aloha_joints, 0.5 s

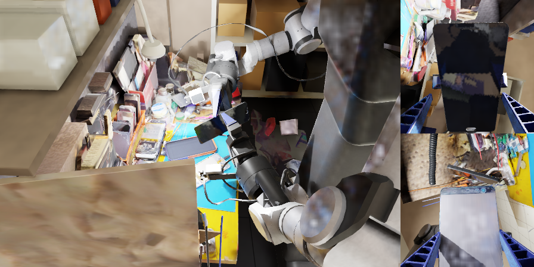R joints -11 -31 16 -81 -117 70 -91, 301 -38 197, 18 97 -15, -24 -10 -96, 76. L joints -38 49 -94 -92 53 -46 -1, 276 -28 197, 42 -91 -1, 24 10 97, 91. Camera 321 572 742, 3 -72 -69, -100 -4 0
[-0.666, 0.853, -1.632, -1.603, 0.927, -0.806, -0.019, 0.88, -0.187, -0.533, 0.273, -1.421, -2.046, 1.215, -1.583, 0.74]

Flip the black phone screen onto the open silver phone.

[-0.634, 0.980, -1.663, -1.672, 0.894, -0.850, 0.013, 1.00, -0.218, -0.564, 0.310, -1.485, -1.913, 1.154, -1.601, 0.61]
